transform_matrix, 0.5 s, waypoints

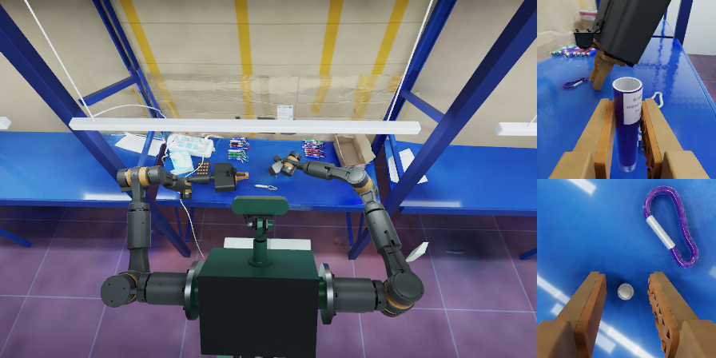R 651 -44 15, 38 26 -89, 57 -82 0, 21. L 564 107 80, 21 -97 -15, -98 -21 1, 12. Camera -168 -45 1219, 53 3 -85, 3 -100 -2
right matrix: 0.731 0.570 0.376 0.651 0.507 -0.822 0.259 -0.044 0.457 0.001 -0.890 0.015; gripper: 0.021
left matrix: 0.041 -0.978 0.206 0.564 -0.143 -0.210 -0.967 0.107 0.989 0.010 -0.149 0.080; gripper: 0.012

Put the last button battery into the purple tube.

right matrix: 0.728 0.573 0.375 0.650 0.511 -0.819 0.259 -0.045 0.456 0.003 -0.890 0.017
left matrix: 0.035 -0.978 0.205 0.565 -0.139 -0.208 -0.968 0.107 0.990 0.006 -0.143 0.083; gripper: 0.000
